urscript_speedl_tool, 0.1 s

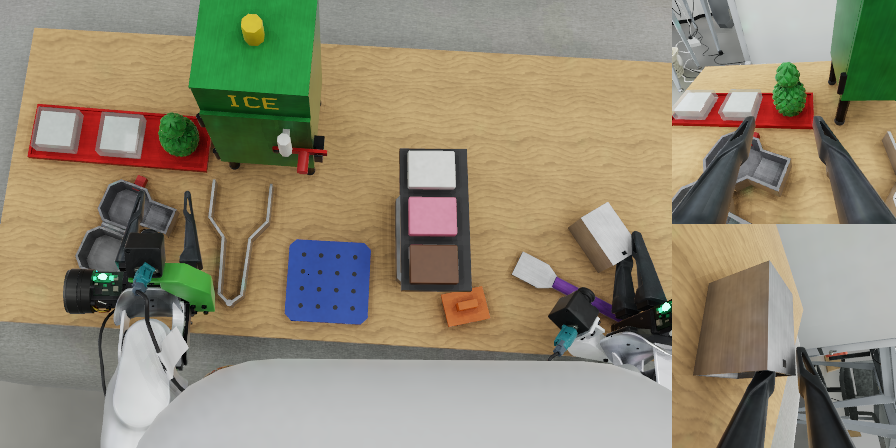R 293 728 153, 6 21 98, 35 -92 18, 14. L -167 694 190, -2 18 98, 100 10 1, 41. Camera 811, 0 97 24, 100 0 0

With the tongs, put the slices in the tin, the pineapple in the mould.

speedl(in_tool([-0.051, 0.004, -0.070, 0.04, -0.07, 0.07]), a=5) # right
rq_move(164) # right
speedl(in_tool([0.000, 0.000, 0.000, 0.00, 0.00, 0.00]), a=5) # left
rq_move(0) # left
